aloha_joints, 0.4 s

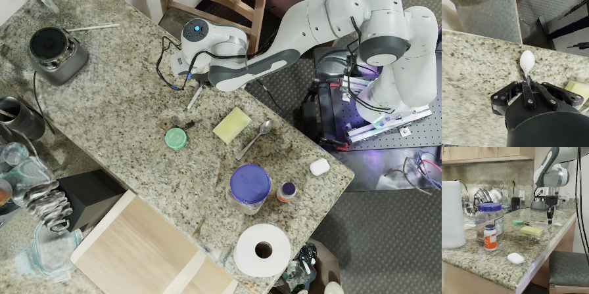R joints 4 21 -8 -104 5 124 -65, 635 -38 25, -1 0 -100, -84 53 1, 9. Camera 601 573 1401, -1 -27 -96, -100 4 0
[0.065, 0.365, -0.140, -1.821, 0.081, 2.168, -1.140, 0.10]

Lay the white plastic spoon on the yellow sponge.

[0.146, 0.231, -0.126, -1.933, 0.049, 2.157, -0.923, 0.00]
